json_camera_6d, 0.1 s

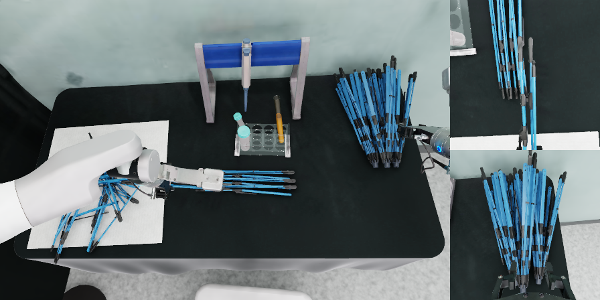R 458 -53 749, 11 -25 96, 99 5 -10, 40. L -141 86 794, 12 23 97, -9 97 -22, 20. Camera 876, -9 -42 -90
{"right": {"position": [0.458, -0.053, 0.749], "rotation": [0.021, -0.966, -0.258, 0.994, 0.048, -0.099], "gripper": 0.040}, "left": {"position": [-0.141, 0.086, 0.794], "rotation": [0.989, 0.063, -0.133, -0.091, 0.971, -0.221], "gripper": 0.020}}

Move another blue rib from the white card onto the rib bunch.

{"right": {"position": [0.459, -0.053, 0.749], "rotation": [0.022, -0.966, -0.257, 0.994, 0.049, -0.098], "gripper": 0.040}, "left": {"position": [-0.108, 0.094, 0.805], "rotation": [0.990, 0.056, -0.131, -0.087, 0.965, -0.248], "gripper": 0.000}}
